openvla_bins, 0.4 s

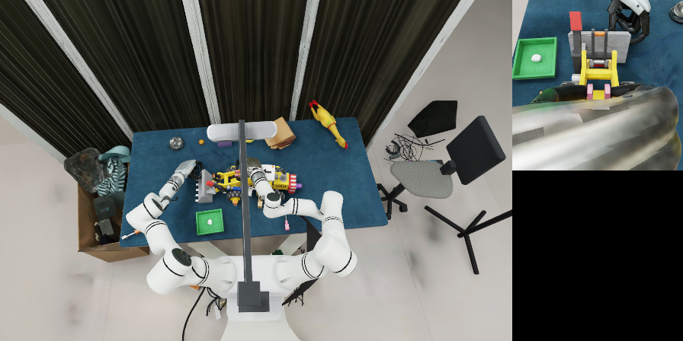R -84 14 1340, -71 37 60, -8 -89 45, 24, tips -6 92 120, -20 114 148, -18 82 83, -33 77 73, -53 77 67. L -256 19 1477, 72 28 63, -6 -88 46, 4, tips -6 99 127, 14 105 154, 19 77 104, 39 77 99, 54 76 80. Camera 1356, 0 -45 -89

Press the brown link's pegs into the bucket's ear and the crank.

128 128 128 128 128 128 0 128 128 128 128 128 128 128 128 128 128 128 128 128 128 128 128 127 128 128 128 128 48 128 127 130 128 131 129 128 128 128 128 128 128 128 128 128
